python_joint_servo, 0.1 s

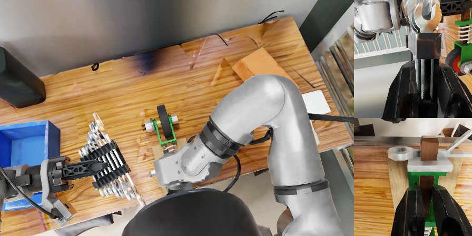R joints -111 -26 107 -34 6 26 55, 162 -8 46, 5 -5 -100, 0 100 -5, 12. L joints -44 80 -41 11 86 -70 77, 206 125 155, -7 -100 -7, 15 6 -99, 19. Camera 87 15 698, 30 -8 -95, -27 -96 0
right.servo_j([-1.936, -0.459, 1.875, -0.592, 0.106, 0.457, 0.953])
right.gripper.move(0.012)
left.servo_j([-0.775, 1.397, -0.724, 0.190, 1.504, -1.227, 1.335])
left.gripper.move(0.019)

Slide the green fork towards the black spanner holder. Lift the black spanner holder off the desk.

right.servo_j([-1.931, -0.446, 1.849, -0.599, 0.112, 0.469, 0.944])
right.gripper.move(0.000)
left.servo_j([-0.772, 1.402, -0.711, 0.189, 1.473, -1.224, 1.352])
left.gripper.move(0.000)
